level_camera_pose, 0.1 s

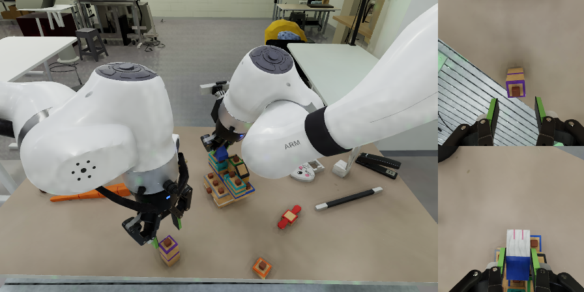R 5 426 528, -23 87 43, 88 0 48, 31. L -104 455 282, 1 100 0, 70 -1 71, 49. Camera 562, 1 62 78, 100 -1 0
R501606382477587543588500548031 L474614321501600500570499571049

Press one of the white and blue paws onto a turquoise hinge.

R501607382477587543588500548000
